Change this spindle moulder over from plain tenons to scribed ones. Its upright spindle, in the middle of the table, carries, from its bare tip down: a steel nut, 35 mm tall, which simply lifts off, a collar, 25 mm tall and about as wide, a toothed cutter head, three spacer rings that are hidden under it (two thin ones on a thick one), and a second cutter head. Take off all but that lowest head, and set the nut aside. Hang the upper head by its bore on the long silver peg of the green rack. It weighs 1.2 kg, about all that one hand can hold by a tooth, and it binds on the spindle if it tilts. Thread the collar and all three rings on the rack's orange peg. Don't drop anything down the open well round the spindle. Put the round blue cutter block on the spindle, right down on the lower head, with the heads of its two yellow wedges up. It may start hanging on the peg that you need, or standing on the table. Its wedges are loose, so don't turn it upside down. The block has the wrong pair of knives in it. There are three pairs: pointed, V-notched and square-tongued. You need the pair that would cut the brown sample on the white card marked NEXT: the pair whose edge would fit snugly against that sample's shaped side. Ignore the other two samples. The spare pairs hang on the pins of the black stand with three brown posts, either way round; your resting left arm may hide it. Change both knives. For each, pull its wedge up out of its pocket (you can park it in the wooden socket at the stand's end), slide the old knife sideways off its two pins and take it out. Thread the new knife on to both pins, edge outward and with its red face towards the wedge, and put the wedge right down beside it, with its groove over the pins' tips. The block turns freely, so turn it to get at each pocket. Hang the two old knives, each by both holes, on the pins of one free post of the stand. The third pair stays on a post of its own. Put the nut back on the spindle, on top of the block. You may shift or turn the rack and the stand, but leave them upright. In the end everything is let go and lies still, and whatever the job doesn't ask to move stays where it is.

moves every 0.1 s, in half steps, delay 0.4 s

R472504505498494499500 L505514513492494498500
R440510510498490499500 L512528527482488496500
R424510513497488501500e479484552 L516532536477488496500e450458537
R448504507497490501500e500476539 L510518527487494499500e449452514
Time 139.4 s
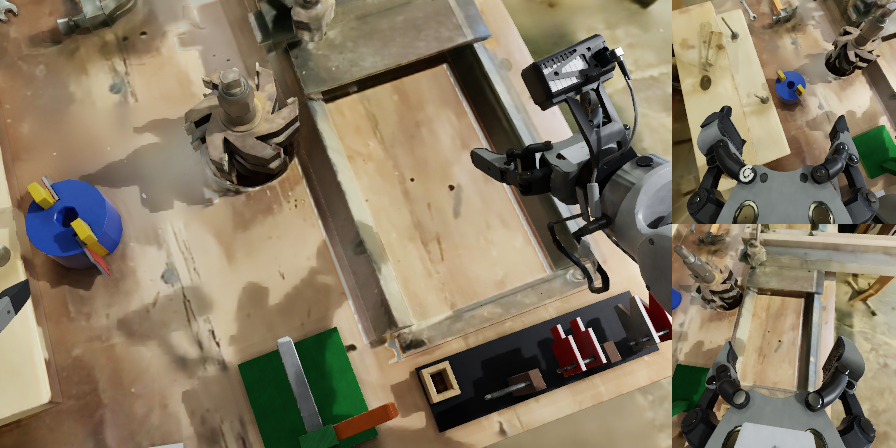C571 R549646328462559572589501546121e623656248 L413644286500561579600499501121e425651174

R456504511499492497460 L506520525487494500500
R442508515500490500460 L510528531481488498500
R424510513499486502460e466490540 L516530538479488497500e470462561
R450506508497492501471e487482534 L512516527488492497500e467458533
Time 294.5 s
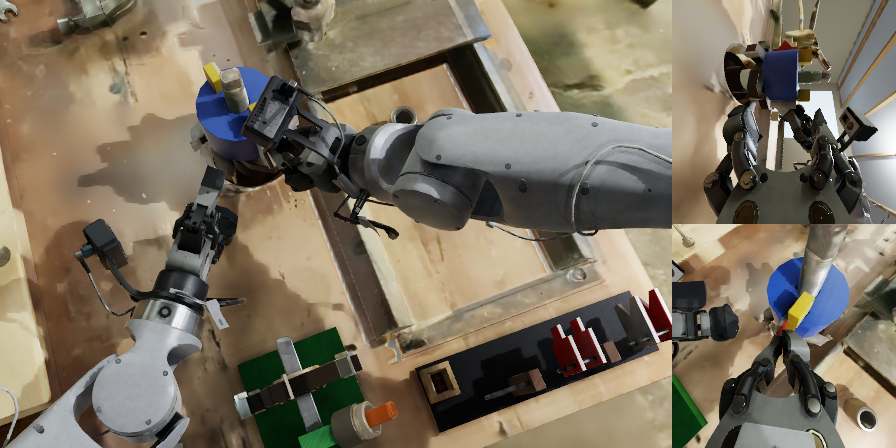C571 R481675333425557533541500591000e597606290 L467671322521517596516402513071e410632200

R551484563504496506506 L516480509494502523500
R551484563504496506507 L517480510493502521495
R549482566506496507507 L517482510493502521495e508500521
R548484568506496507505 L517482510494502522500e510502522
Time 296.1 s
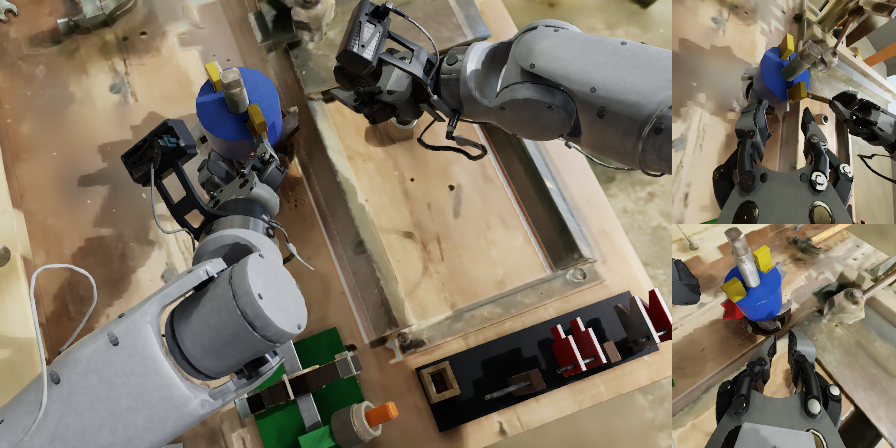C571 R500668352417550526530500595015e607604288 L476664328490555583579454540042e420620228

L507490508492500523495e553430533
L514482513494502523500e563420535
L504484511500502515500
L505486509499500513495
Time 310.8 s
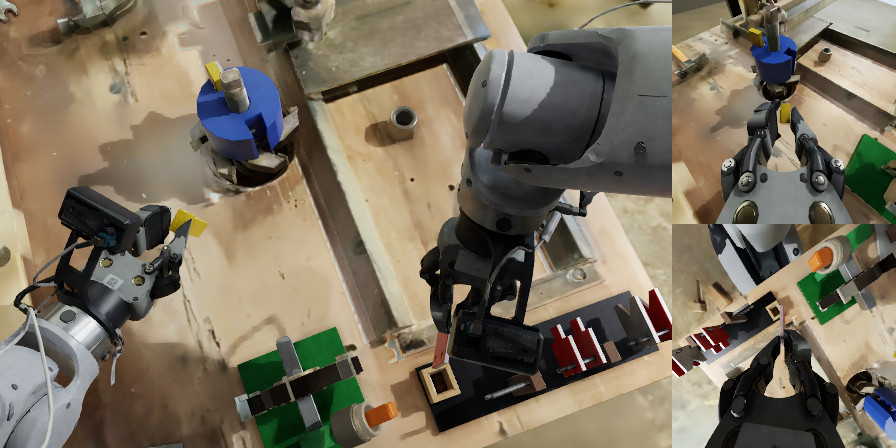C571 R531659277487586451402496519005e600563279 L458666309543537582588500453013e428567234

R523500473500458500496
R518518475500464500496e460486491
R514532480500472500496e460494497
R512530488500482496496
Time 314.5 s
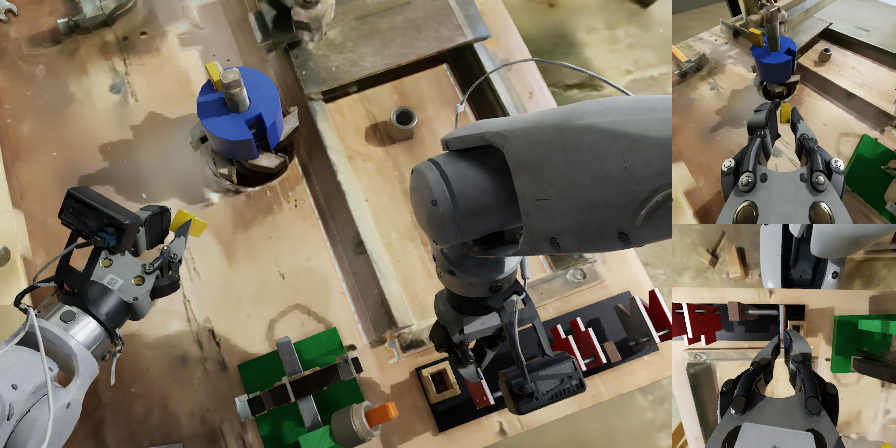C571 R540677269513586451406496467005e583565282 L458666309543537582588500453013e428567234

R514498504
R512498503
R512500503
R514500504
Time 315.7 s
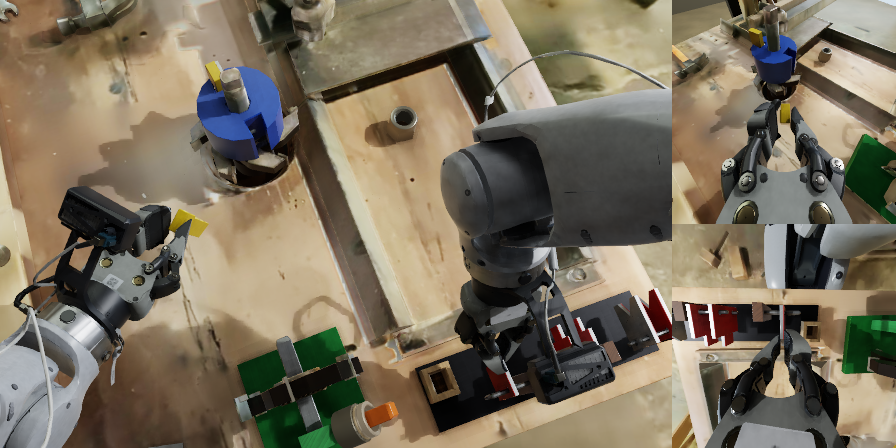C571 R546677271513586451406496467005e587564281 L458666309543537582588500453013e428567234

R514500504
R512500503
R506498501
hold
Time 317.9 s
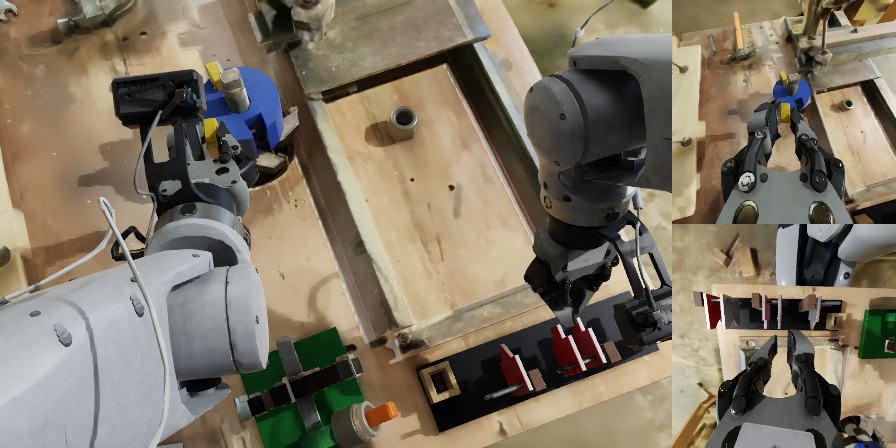C571 R564666283514586451406496466013e598558275 L470643325487551585599498516013e442552232

R544494520 L521500525496488500490
R534504511e499496497 L519500526496486500490
R533510509e494498499 L515504531496482500490e564504523
R536512508 L521502531496484498490e572502520
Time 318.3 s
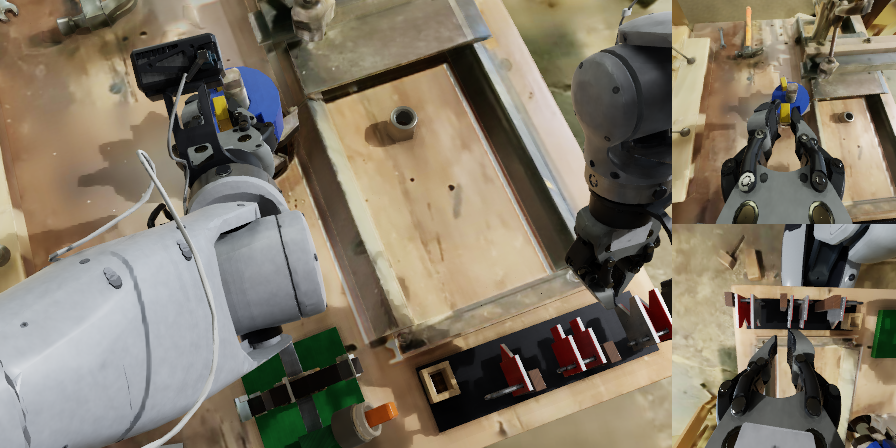C571 R574665287514585450406496466013e601556274 L473642331476553581596498529013e447555237

R527510508498500499500 L513498526497488501490
R520508505 L508494521499490502490
R510506502 L506508511e537502506
R504502502e483492499 L507514503e536500503
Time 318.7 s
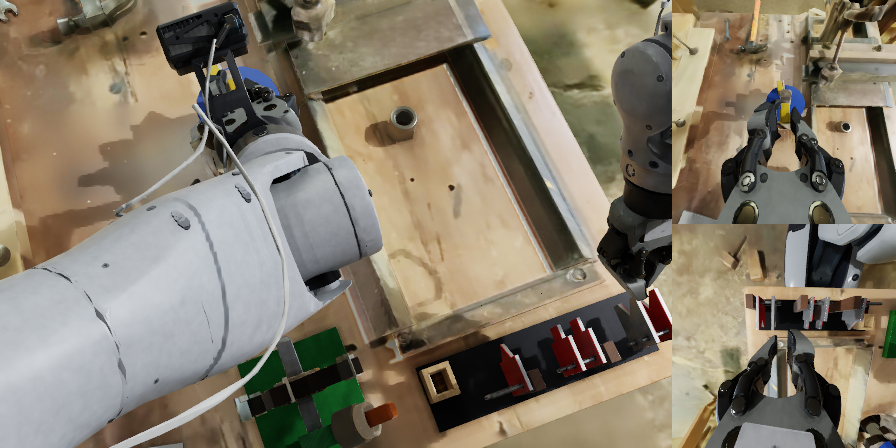C571 R582665289514585450406495466013e603556273 L476643337468556576592499540013e456557242

R500502500e478490499 L501510503499498502490
L499508506
L503512503
L502516501499498502490
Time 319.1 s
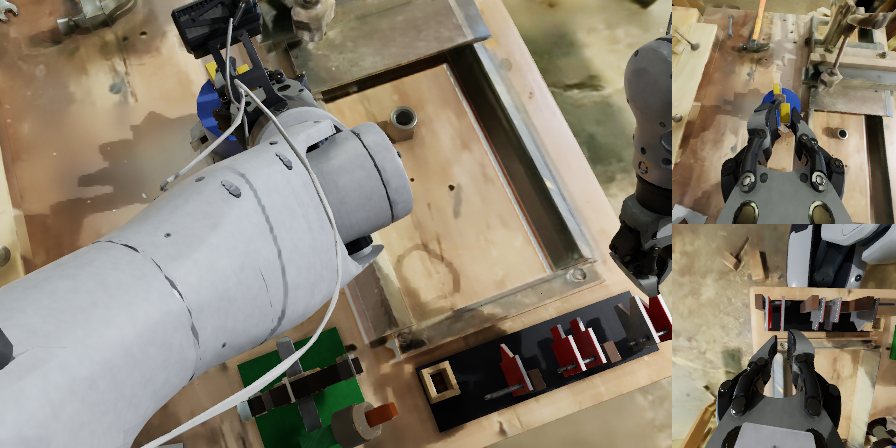C571 R585667290513585449406495466013e604557273 L478644340463557573589499545013e464558244

L502510501e519504502
L502506501e515498500
Re487494499
Re487494499 L499496502
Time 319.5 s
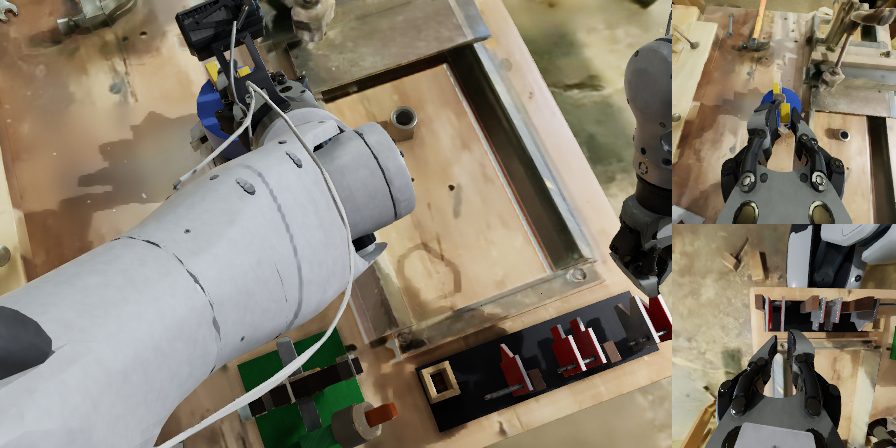C571 R585667290514585449406495466013e601556273 L478646341462557573589499546013e466559244

hold
hold
hold
hold
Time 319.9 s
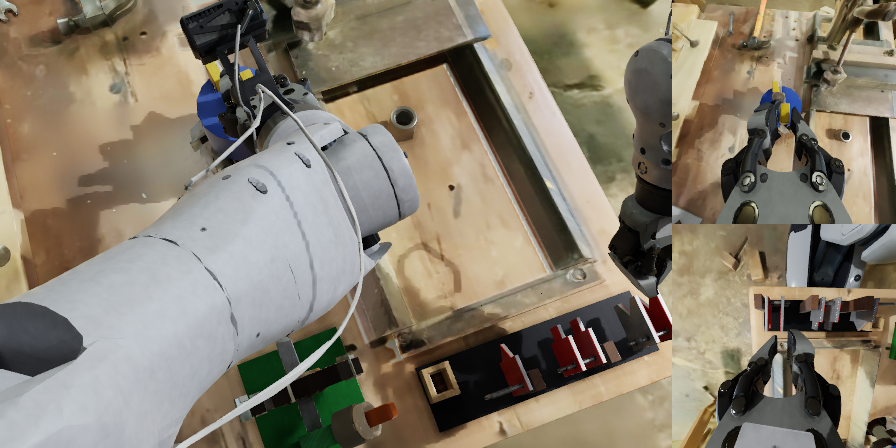C571 R585667290514585449406495466013e601556273 L478647341461557572588500547013e468559245

L503502499
L503506499500496500490
L503508499
L503510499500496500490
L503512499
L503514499
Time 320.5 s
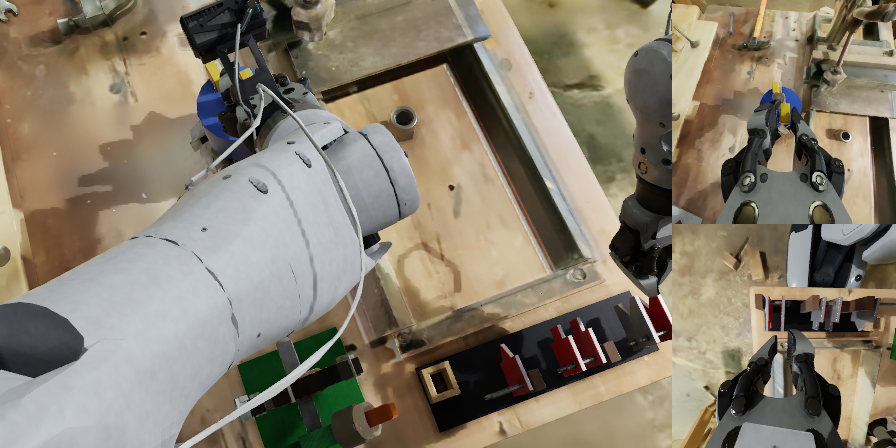C571 R585667290514585449406495466013e600555273 L478647341461557572588500547013e469559245

L503514499
L501516498
L500516500
L498516499
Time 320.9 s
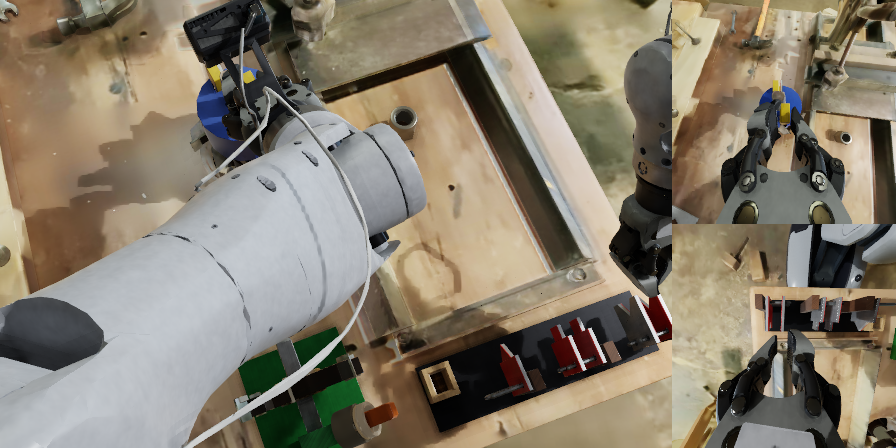C571 R585667290514585449406495466013e600555273 L478648341459557572587500549013e470560245

L500514500
L501516498
L501516498
L501518498
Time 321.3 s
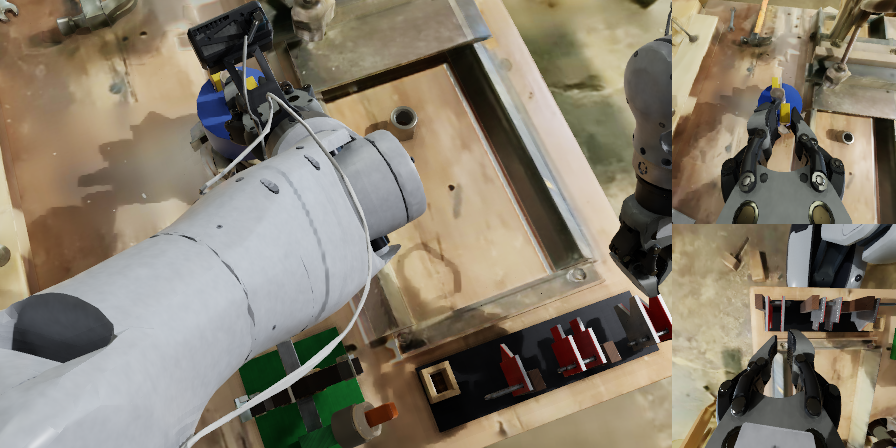C571 R585667290514585449406495466013e600555273 L478651341459557572587500549013e470562246

L500516500
L500516500
L500516500
L500516500
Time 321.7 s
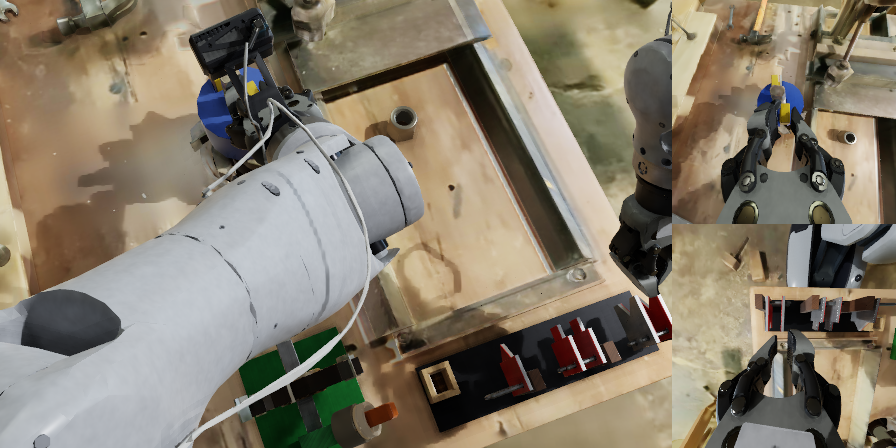C571 R585667290514585449406495466013e600555273 L478653341459557572587500549013e470563247

L500514500
L501514498
L501516498
L501516498
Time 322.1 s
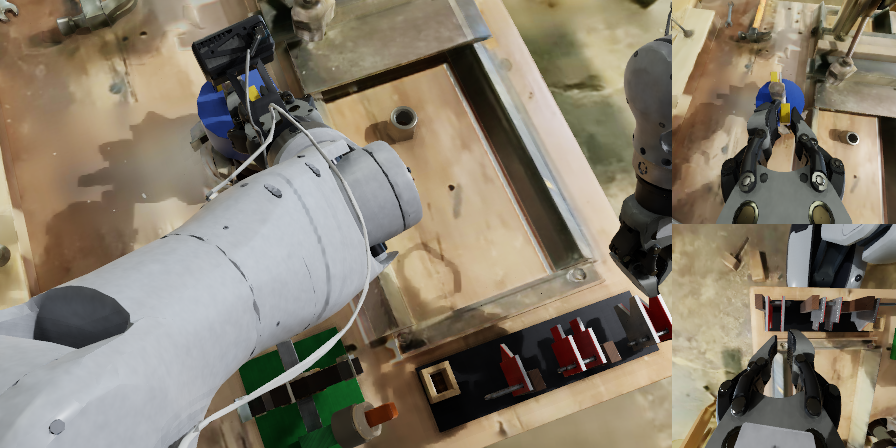C571 R585667290514585449406495466013e600555273 L478655341459557572587500549013e470565248

L500516500
L500516500e490516508
L500516500e488518508
L501516498
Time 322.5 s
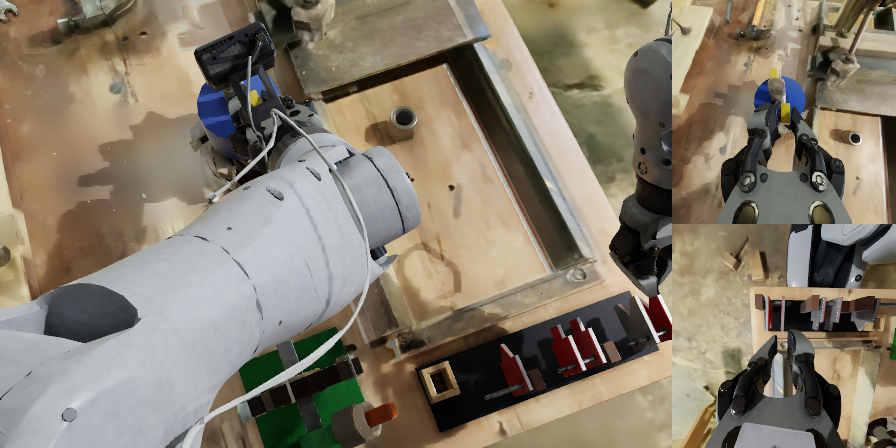C571 R585667290514585449406495466013e600555273 L478658341459557572587500549013e470567249

L500514500
L500514500
L500514500
L500516500
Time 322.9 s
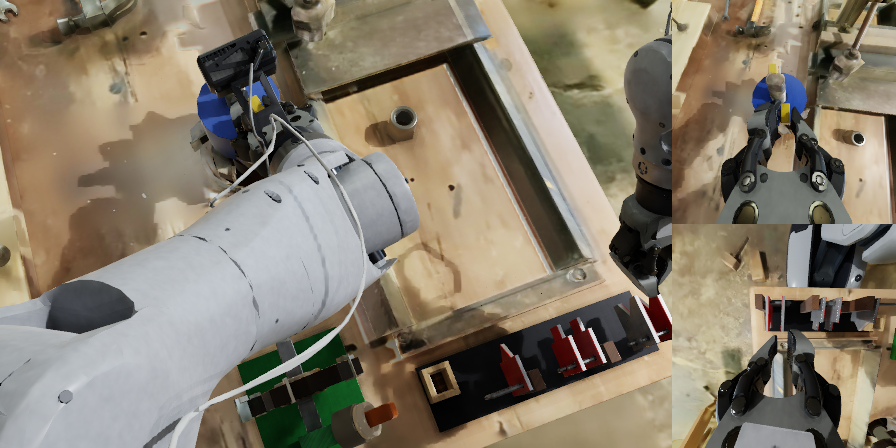C571 R585667290514585449406495466013e600555273 L478660341459557572587500549013e469569250

L500514500
L500510500
L500504500
hold
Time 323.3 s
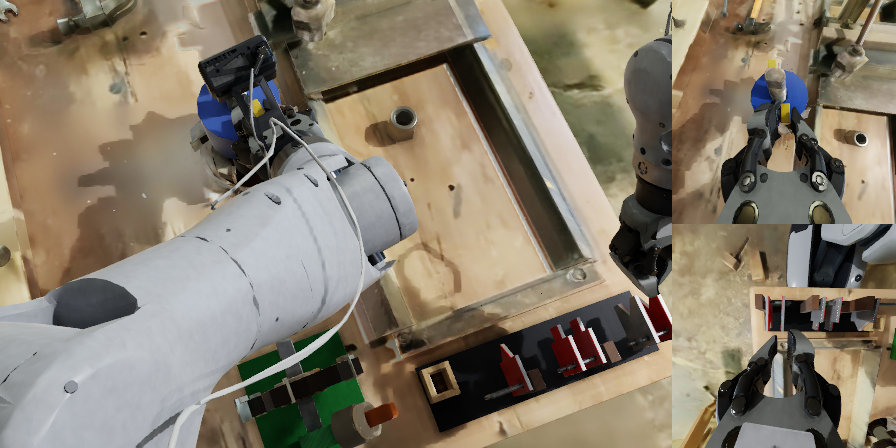C571 R585667290514585449406495466013e600555273 L478663341459557571587500550013e469571250

hold
R503518493 L500502500500500500514
R505538485 L500500500500500500514
R506544478 L500500500500500500512
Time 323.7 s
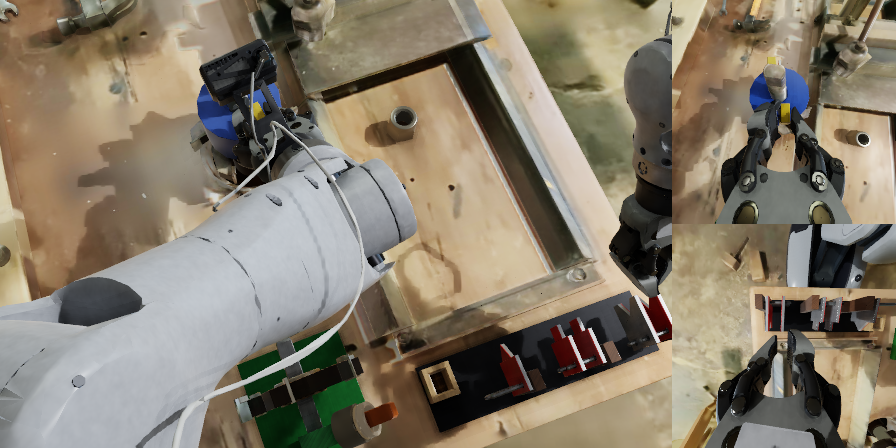C571 R585667290514585449406495466013e600556273 L478664341459557571587500550013e469572251

R506540478
R506530483 L512480479
R507524485 L523460460
R505518489 L524460462
R503510493501500498487 L507468461500512485500e453454474
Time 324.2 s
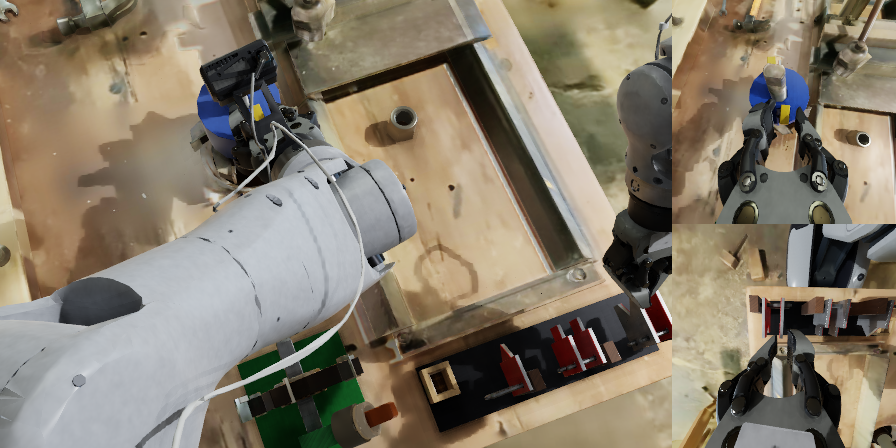C571 R585673288514585450406495466013e600557275 L478664341459557571587500549025e469571251

R503504497501500498487 L496474452499520473500e410446461
R503500499500500500495 L481472450499522469500
L487478452500522467500
L480480451499522469500
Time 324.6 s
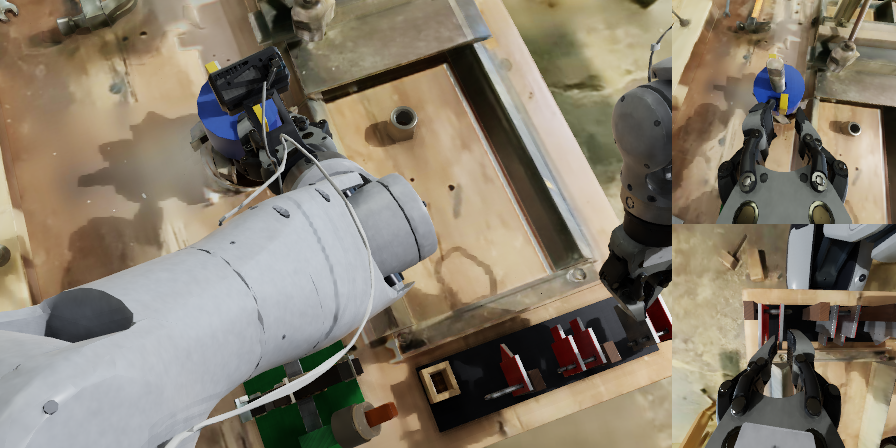C571 R586677285514585450406495466009e600559276 L482658334462557573588498548025e467565248

L479482451498522471500
L480480453497520468500
L479482455498518466500
R495498498504500502496 L482482459496512465500
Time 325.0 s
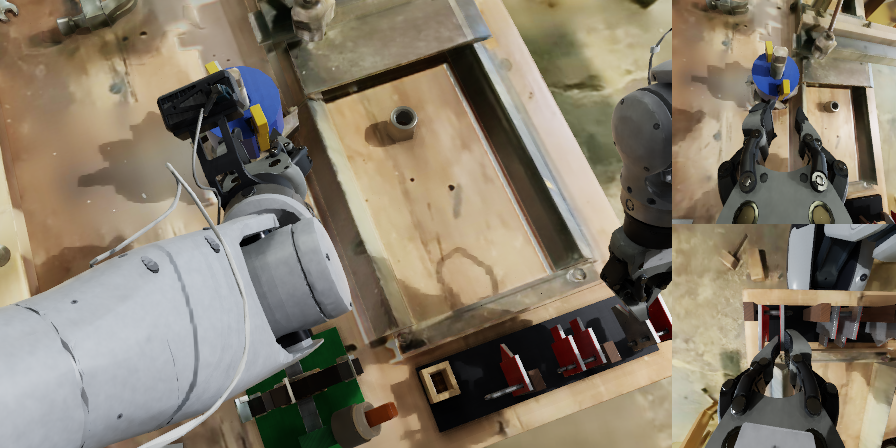C571 R586677285514585450406496466005e600559276 L481654325489563577592477532025e448557239

R489496495508500502496 L485488460492508464500e421520437
R480496491 L493486468491506463500e428528445
R473498488 L494490471489502462500
R474498490 L498492475486498463500
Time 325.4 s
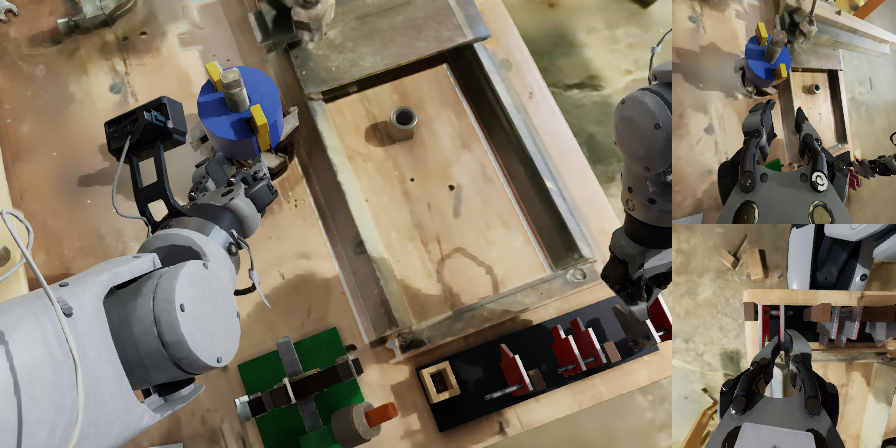C571 R586677285514586450406495466005e600559276 L478650316516563576588456519025e431554226

R480496495 L499496478484496462500
R486470511 L501496483486494467500
R489444524 L501498487486492472500
R490444533 L504496491488494477500e477526483
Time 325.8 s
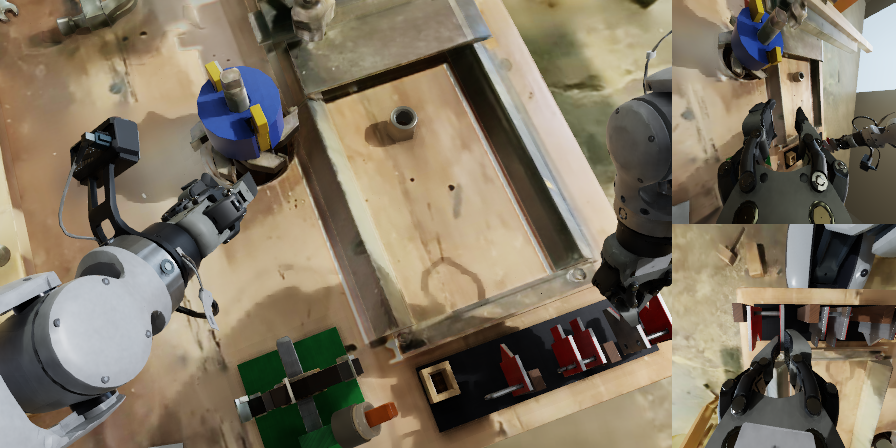C571 R583677284513587453406496466005e600557274 L477648310535562570574435519025e419559216

R486444535504502502496 L503496493488494477500e478526486
R482438534501504503496e482476481 L506496492486492474500
R483444532e477478483 L505498494488494477500
R466462531500514504496 L507498494487492476500
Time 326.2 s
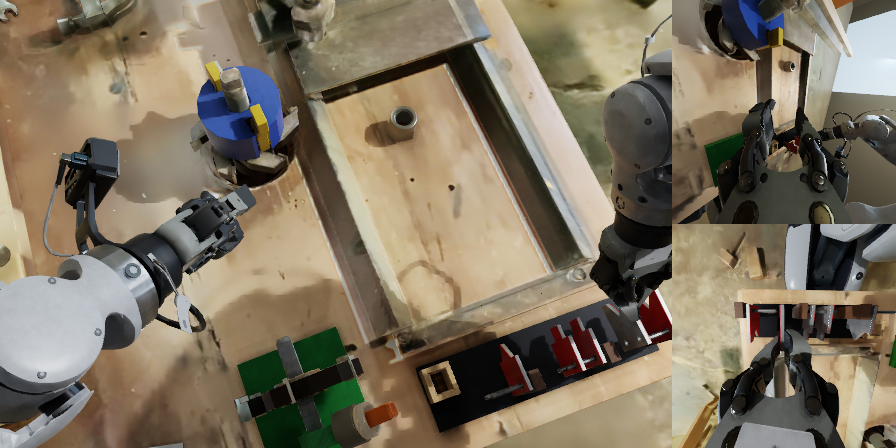C571 R581670285514587452406496466005e599555273 L478647306546560566557423529025e413563211

R442474526496526509496 L508498493482490472500
R453488520497520507496 L507498494489494482500
R450494517496520509496 L504500495487492481500
R435494517494530513496 L509500495481488474500
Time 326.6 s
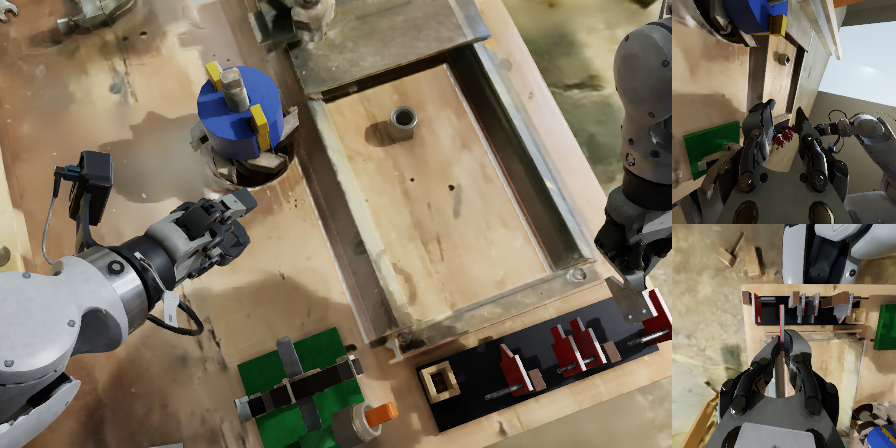C571 R578661290511587451405494468005e597551270 L479647305552557563545419537025e410567209

R454496514496520509496 L506500496487492481500
R454496514496520509496e491510509 L508500497487492481496e489522495
R435494517494530513496e492512512 L509500495481488474500e487526494
R457496513497520507496 L506500496487492481500
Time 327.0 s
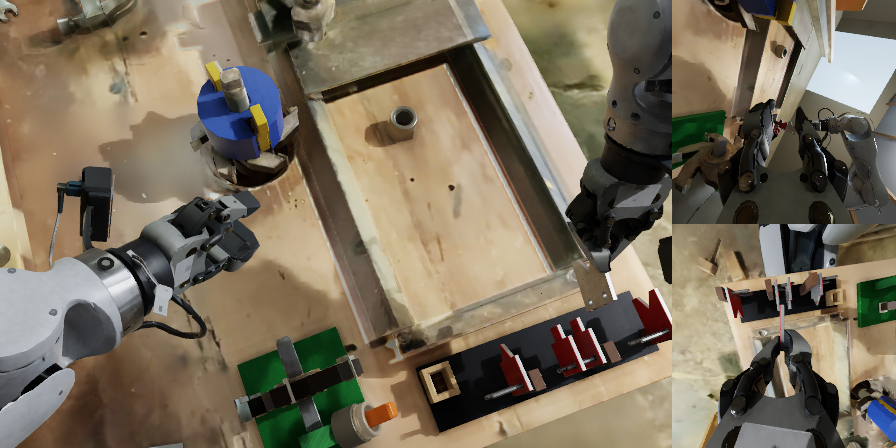C571 R566657294496585448402487487005e596553272 L480647304558555560526417550025e408570208

R455496512496518509496 L508500497486492483500
R435494517494528513496 L511498496483488475500
R454496514496520509496 L508500497489492482500
R454496514496520509496 L506500496487492481500
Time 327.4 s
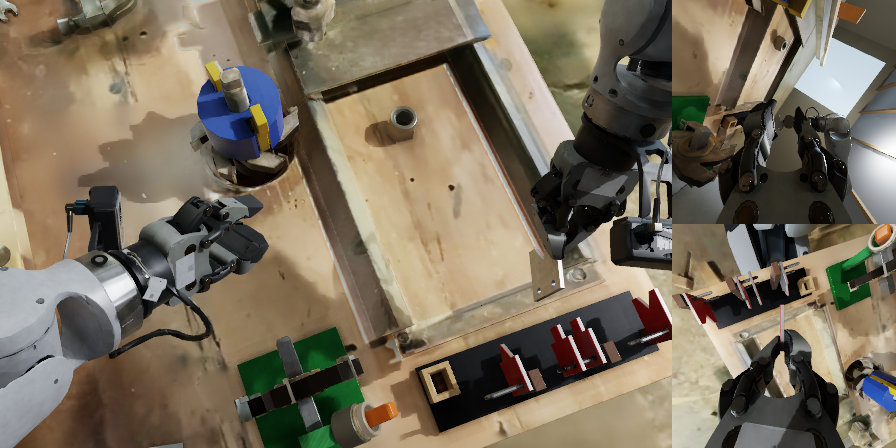C571 R556656296480582446402480505005e596555274 L482647303562552559510420560022e407574208

R436494519494530513496 L511496496481490474500
R455496512496520509496 L506500496486492483500
R455496512496520509496 L506500496486492483500
R437492517495530511496 L511498496481488474500
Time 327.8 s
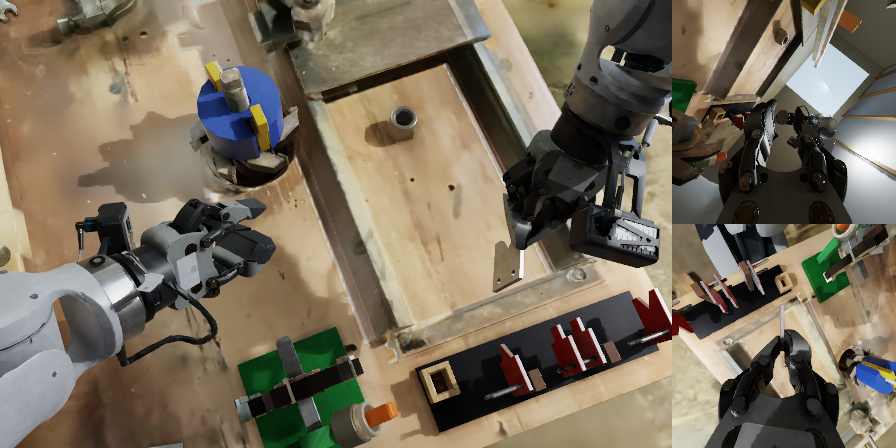C571 R546655298467579448406474520005e596557276 L483647303565549558495426567022e406576208

R456494511496520509496 L508500497489492482500
R455494508494518508496e512514508 L506500496489492482500e494522495
R436494515492528512496 L511498496481490474500
R452494509495520511496 L508500497487492481500
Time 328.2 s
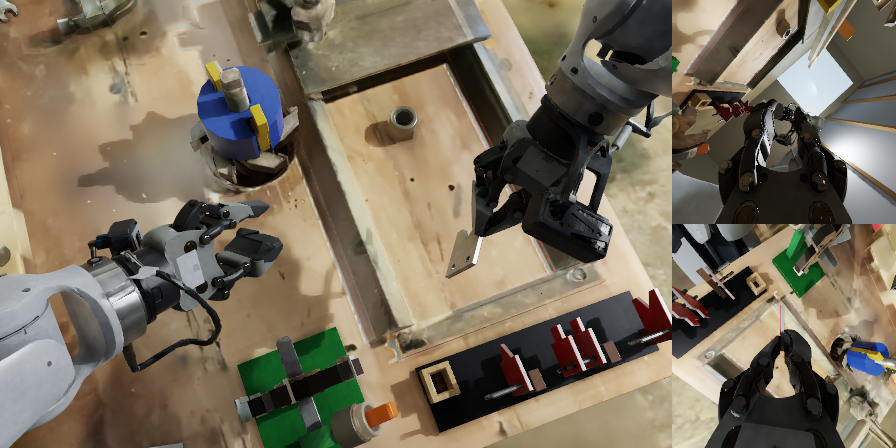C571 R535654302452574453413468538005e597559277 L485647302568546557480436575022e405578208

R455496508494520508496 L508498497487492481500
R438492516492528512496 L509498495481488474500
R455494506496518509496 L507500494486494483500
R460496506496516509496 L504500495496498494500
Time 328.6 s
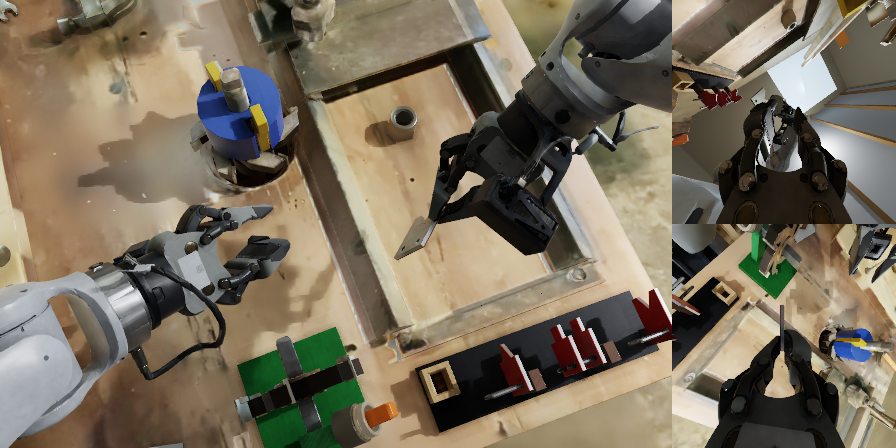C571 R525653304440569459423465553005e599562278 L486647301571541557466449579022e404581207

R451494511493522510496 L503496499
R452496509494520508496
R472498503498510505496
R477498503498508504496
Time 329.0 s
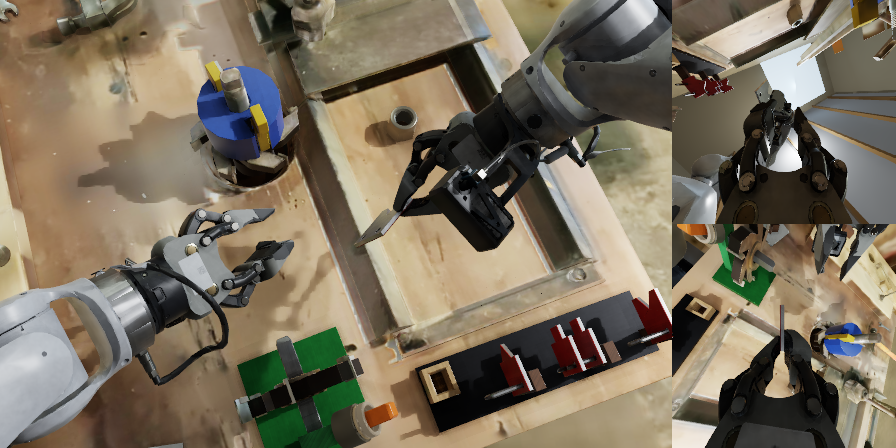C571 R516652307430563467434462565005e599563279 L487647301572538558456460581022e404583207

R474496504498512505496
R472496503498510505496
R479498502498508504496
R483498503499506502496
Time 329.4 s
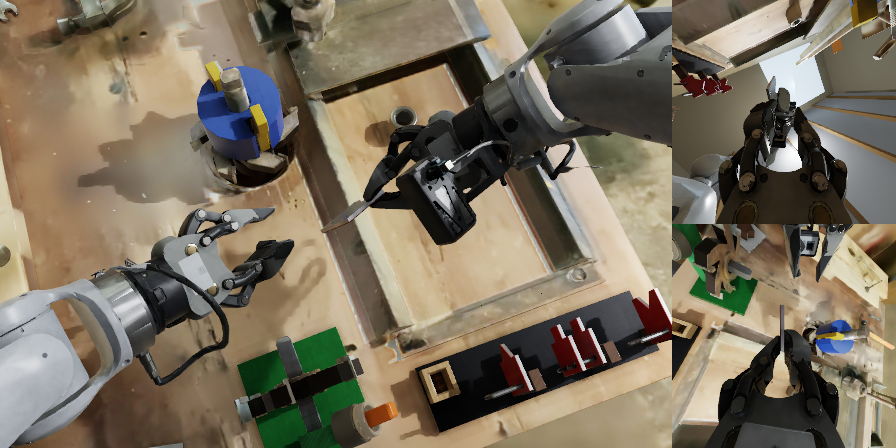C571 R509651309424559474445461574005e598564280 L487647301572538558456460581022e404583207

R484498501499504502496
R482498501498504504496
R482498501498506504496
R485498500499506502496
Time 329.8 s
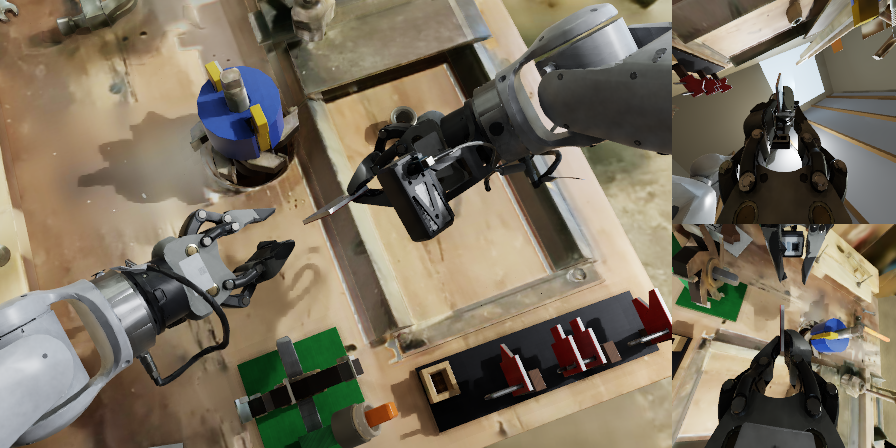C571 R505651310420556479451461578005e598565280 L487647301572538558456461581022e404583207

R489498499
R494498499
R496498500
R496498500
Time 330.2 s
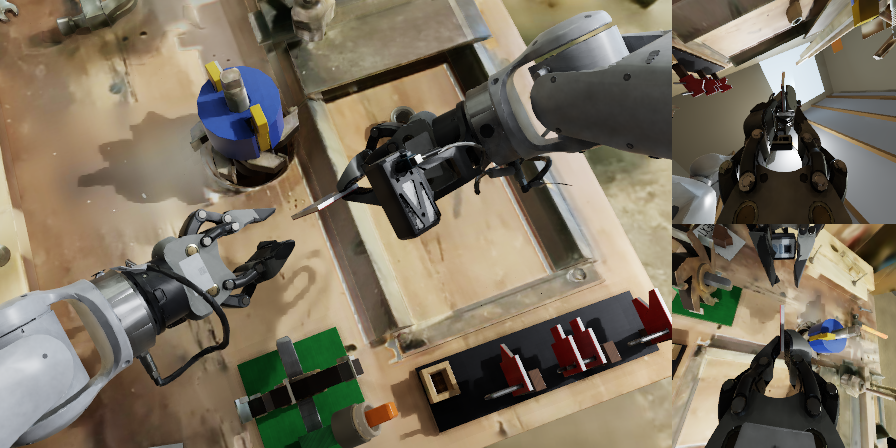C571 R502651310418555481455461580005e598565280 L488647301572538558456461581022e404583207

R496498500
hold
hold
hold
hold
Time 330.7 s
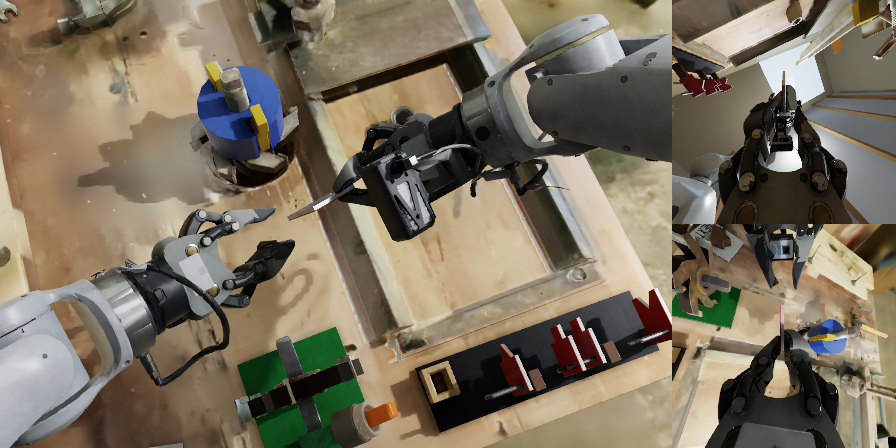C571 R501651310418555482456461581005e597565280 L488647301572537558456461581022e404583207

L515506511
L525510518
L526512516
L518512513
L516510514
L512508512
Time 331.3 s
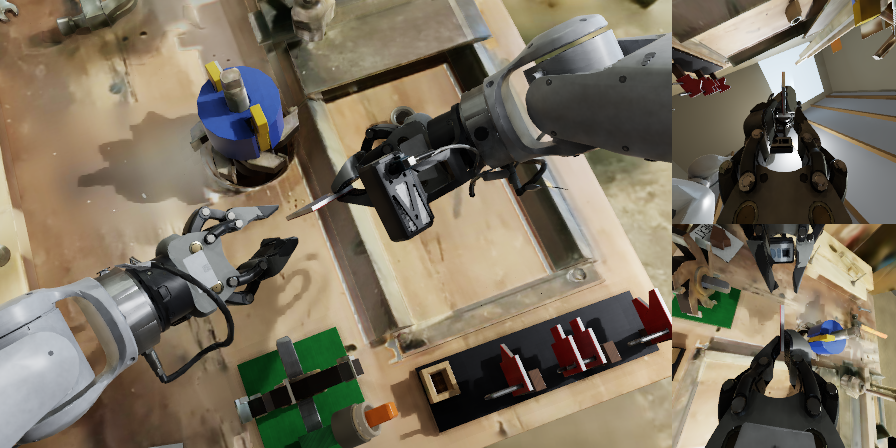C571 R501651310418554482456461581005e597565280 L489647302572537558455461580022e404584209

L507506508
L506506507
L507506508
L509506509
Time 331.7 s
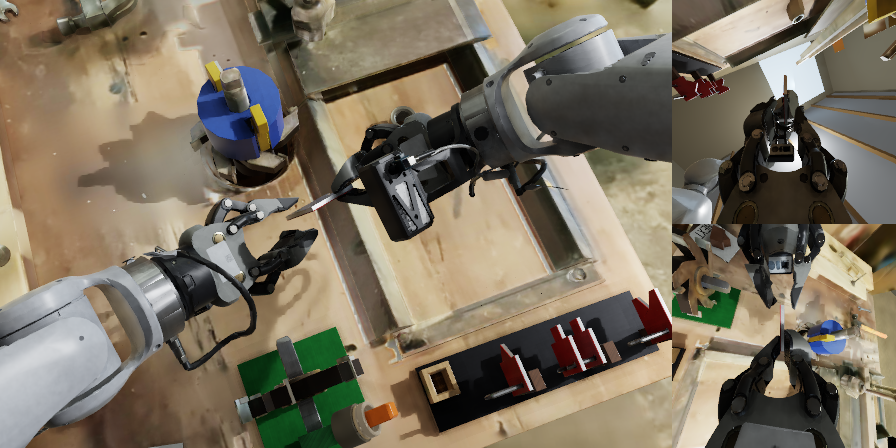C571 R501651310418554482456461581005e597565280 L493649305573537558456461581022e406584214

L509508509
L506506507
L502504505499500502478
L501502503499500502478
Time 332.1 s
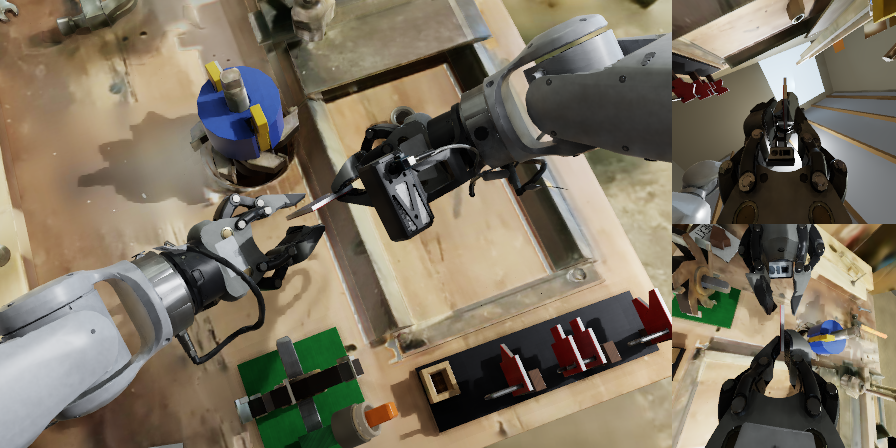C571 R501651310418554482456461581005e597565280 L495649306573537558456461581022e407584216

L499502502500502500489
L499502502500502500495
L499502502499500502495
L500502500499500502495
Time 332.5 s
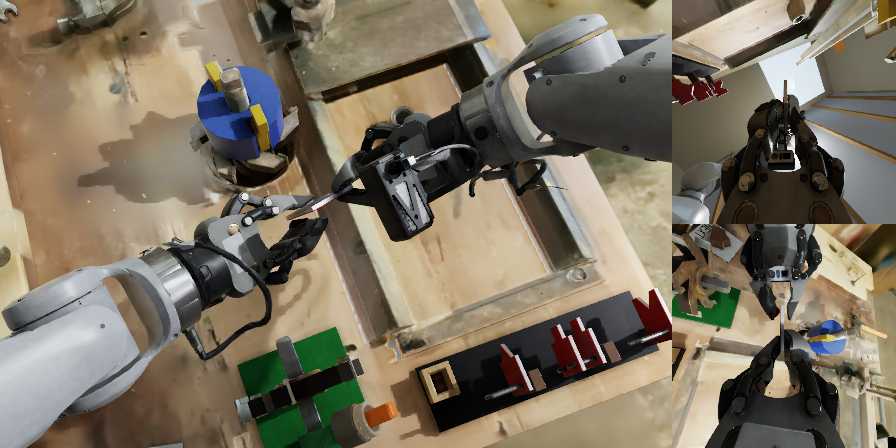C571 R501651310418554482456461581005e597565280 L496650307572537558456461581012e408585217

hold
hold
hold
hold
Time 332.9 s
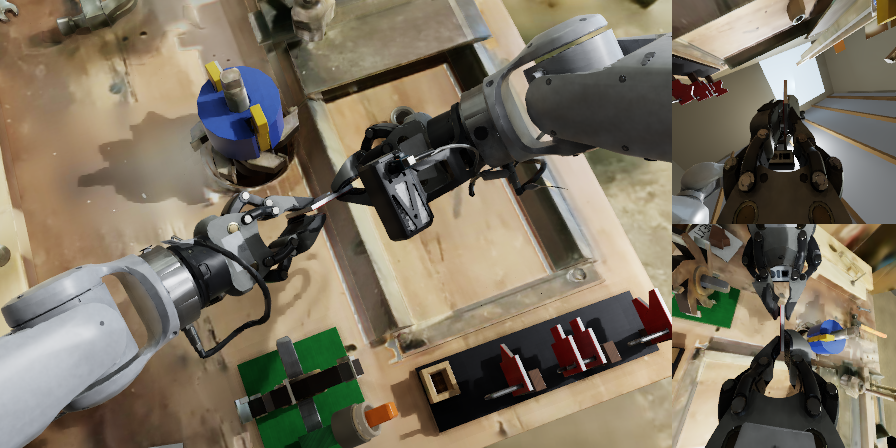C571 R501651310418555482456460581005e597565280 L496650307573537558456461581005e408585217

R500500500500500500514
R500500500500500500512
R500500500499500502509
hold
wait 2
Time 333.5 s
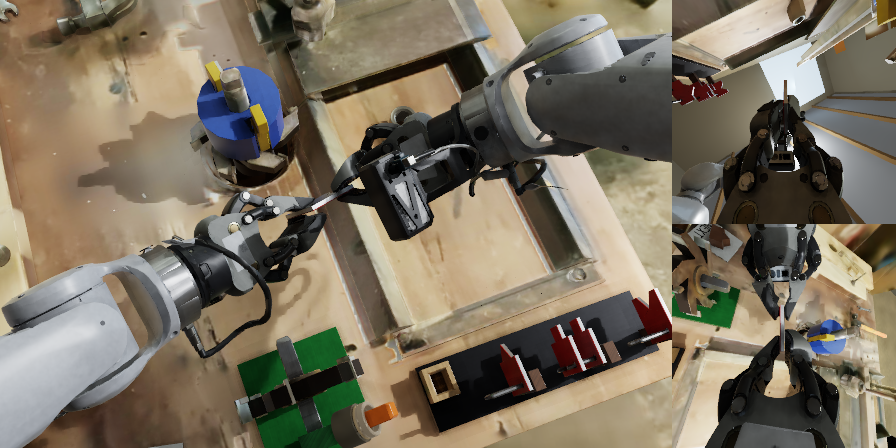C571 R501651310418555482456460581011e597565280 L496651307572538558456461581005e408585218

R514492504
R522486506
R525484507
R520486505
R516490503
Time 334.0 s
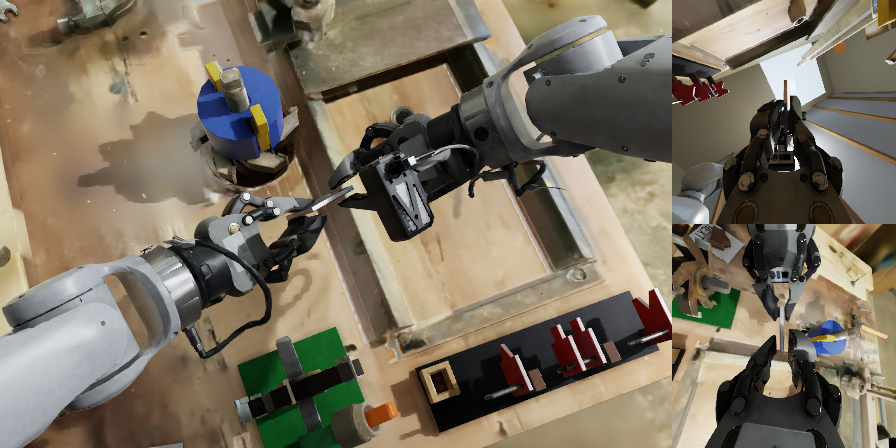C571 R501650310418554482456461581016e598565280 L496651307572538557456461581005e408585218

R513492501
R513492500
R513492500
R513494501
